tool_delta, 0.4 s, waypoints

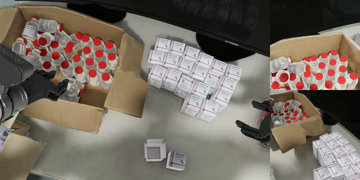R 262 683 151, -55 67 50, 67 0 74, 55. L -184 687 239, 35 77 53, 83 0 -56, 32. Camera 882, 0 96 30, 100 0 0

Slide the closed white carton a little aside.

R500499500500500500499 L506514510496491505499
